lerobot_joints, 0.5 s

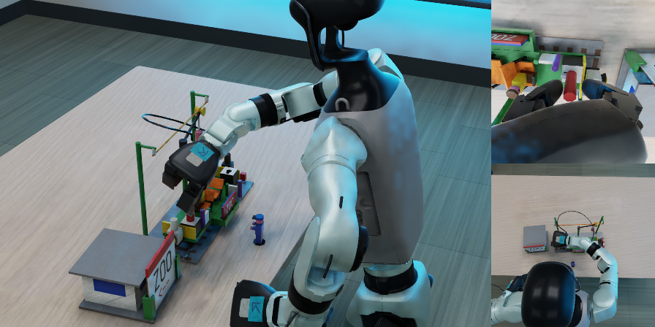R joints -67 -26 57 24 -62 -30 -1, 298 39 97, 23 0 -97, -14 99 -4, 23, tips -11 66 126, -10 97 124, -47 42 56. L joints 39 76 -27 -9 -4 -32 39, 62 184 60, -6 -82 -57, 100 -7 0, 30, tips 11 60 126, 12 98 130, 46 40 54. Camera -291 1056 861, 37 -79 -50, -91 -42 0
{"right_j1.pos": -66.5, "right_j2.pos": -25.7, "right_j3.pos": 57.3, "right_j4.pos": 23.5, "right_j5.pos": -61.6, "right_j6.pos": -30.4, "right_j7.pos": -1.4, "right_grip.pos": 24, "right_thumb_x.pos": -10.8, "right_thumb_y.pos": 66.0, "right_thumb_z.pos": 125.8, "right_index_x.pos": -10.1, "right_index_y.pos": 96.8, "right_index_z.pos": 123.6, "right_middle_x.pos": -46.9, "right_middle_y.pos": 42.4, "right_middle_z.pos": 55.7, "left_j1.pos": 39.2, "left_j2.pos": 75.7, "left_j3.pos": -26.9, "left_j4.pos": -8.7, "left_j5.pos": -3.7, "left_j6.pos": -32.1, "left_j7.pos": 38.9, "left_grip.pos": 32, "left_thumb_x.pos": 11.4, "left_thumb_y.pos": 60.1, "left_thumb_z.pos": 126.4, "left_index_x.pos": 11.7, "left_index_y.pos": 98.2, "left_index_z.pos": 129.8, "left_middle_x.pos": 45.7, "left_middle_y.pos": 39.5, "left_middle_z.pos": 54.3}

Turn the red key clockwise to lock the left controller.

{"right_j1.pos": -66.4, "right_j2.pos": -25.9, "right_j3.pos": 56.6, "right_j4.pos": 23.8, "right_j5.pos": -60.8, "right_j6.pos": -30.4, "right_j7.pos": -1.5, "right_grip.pos": 31, "right_thumb_x.pos": -10.7, "right_thumb_y.pos": 66.7, "right_thumb_z.pos": 125.7, "right_index_x.pos": -9.9, "right_index_y.pos": 96.3, "right_index_z.pos": 123.4, "right_middle_x.pos": -46.9, "right_middle_y.pos": 42.4, "right_middle_z.pos": 55.6, "left_j1.pos": 39.2, "left_j2.pos": 75.7, "left_j3.pos": -26.9, "left_j4.pos": -8.7, "left_j5.pos": -3.7, "left_j6.pos": -32.1, "left_j7.pos": 38.9, "left_grip.pos": 38, "left_thumb_x.pos": 11.3, "left_thumb_y.pos": 60.4, "left_thumb_z.pos": 126.4, "left_index_x.pos": 11.5, "left_index_y.pos": 97.6, "left_index_z.pos": 129.7, "left_middle_x.pos": 45.7, "left_middle_y.pos": 39.5, "left_middle_z.pos": 54.2}
